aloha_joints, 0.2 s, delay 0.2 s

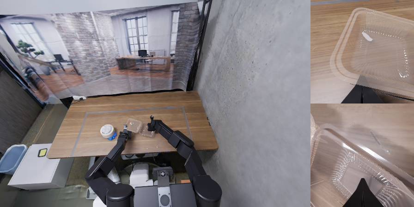R joints -59 0 63 -45 -81 -23 59, 589 61 14, 15 45 -88, 17 -89 -43, 0. L joints 36 -38 -50 82 53 23 -31, 580 259 25, 79 -11 -60, -14 -99 0, 0. Camera -73 42 1156, 65 -4 -75, -7 -100 -1
[0.628, -0.659, -0.879, 1.434, 0.922, 0.402, -0.548, 0.00, -1.038, -0.004, 1.108, -0.779, -1.409, -0.400, 1.025, 0.00]

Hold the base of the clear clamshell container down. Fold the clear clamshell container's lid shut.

[0.715, -0.683, -0.873, 1.622, 0.905, 0.486, -0.716, 0.00, -1.027, 0.000, 1.113, -0.762, -1.408, -0.407, 1.026, 0.00]
